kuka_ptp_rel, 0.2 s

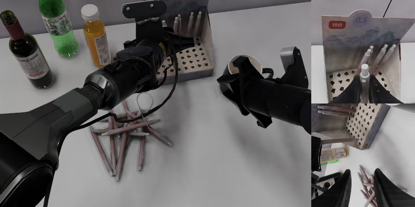R joints 25 78 -38 29 5 53, 328 -148 180, 69 37 -62, -50 -38 -78, 25. L joints -43 121 -92 66 18 -92, 484 -49 174, 78 -35 -52, -25 -93 26, 9. Camera 13 38 697, 49 -7 -87, -13 -99 0

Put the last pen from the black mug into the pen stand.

R: PTP_REL {A1 -1.67, A2 -2.16, A3 6.26, A4 -14.69, A5 -8.76, A6 -3.58}
R: GRIP(24.8)
L: PTP_REL {A1 -1.68, A2 10.70, A3 -14.61, A4 3.25, A5 9.85, A6 3.52}
L: GRIP(0.0)
